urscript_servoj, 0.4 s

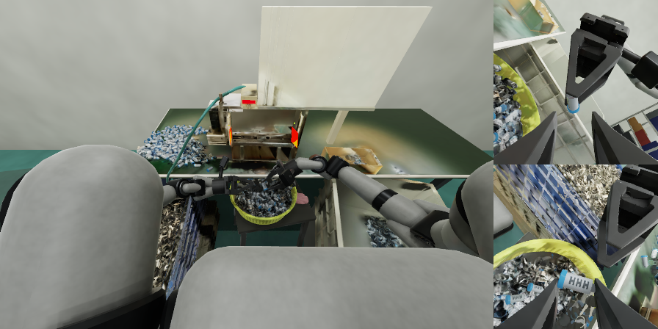R joints -17 35 -29 -91 -13 -47 -70, 443 -12 90, -19 78 -59, 58 58 58, 31. L joints -18 51 -45 -92 74 19 -60, 442 49 94, 10 -99 1, -57 -5 82, 31. Torso joints 501. Base. Camera 64 58 588, 69 1 -72, 1 -100 0
servoj([-0.2914, 0.6092, -0.5075, -1.5914, -0.2289, -0.8213, -1.2174]) # right
rq_move(167) # right
servoj([-0.3169, 0.8840, -0.7796, -1.6063, 1.2864, 0.3258, -1.0504]) # left
rq_move(168) # left
set_torso([0.501])
set_base([0.000, 0.000, 0.0000])

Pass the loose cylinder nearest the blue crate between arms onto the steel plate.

servoj([-0.2908, 0.6100, -0.5064, -1.5931, -0.2275, -0.8213, -1.2167]) # right
rq_move(253) # right
servoj([-0.3129, 0.8840, -0.7796, -1.6063, 1.2779, 0.3299, -1.0499]) # left
rq_move(169) # left
set_base([0.000, 0.000, 0.0003])
